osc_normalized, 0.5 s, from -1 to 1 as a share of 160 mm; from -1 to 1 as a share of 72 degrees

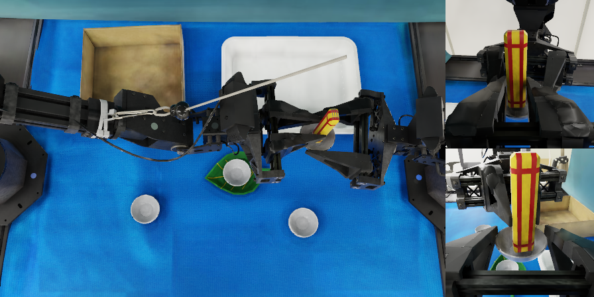R 31 -141 209, 11 99 -1, 99 -11 -1, 53. L 32 -136 234, 6 -100 -3, -100 -6 0, 21. Camera -167 5 798, 28 0 -96, 2 -100 0

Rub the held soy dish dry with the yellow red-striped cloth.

[0.000, 0.000, 0.000, 0.000, 0.000, 0.000, 0.66, -0.005, 0.010, 0.013, 0.000, 0.000, 0.000, 1.00]
